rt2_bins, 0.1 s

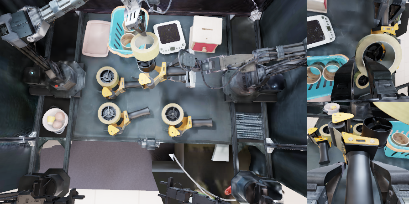R -13 -72 222, 1 84 -54, 100 2 6, 44. L 119 40 309, -28 -45 -85, -95 2 31, 18. Camera -280 -4 959, 18 0 -98, 3 -100 0

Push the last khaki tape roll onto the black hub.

0 128 128 128 128 128 128 123 128 128 128 128 128 128 255
